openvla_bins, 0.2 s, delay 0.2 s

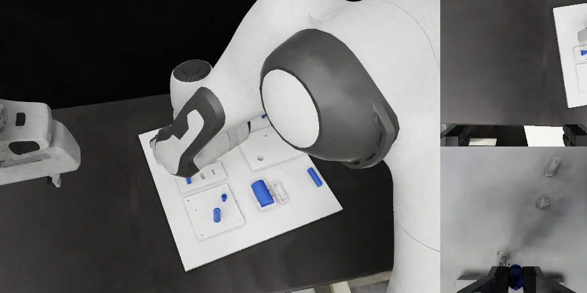R -55 22 909, -2 57 82, 92 -31 23, 12. L -299 61 567, 2 59 81, 97 -19 12, 78. Camera 796, 0 -58 -81

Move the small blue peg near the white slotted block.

128 128 128 128 129 129 0 128 128 128 128 128 128 255
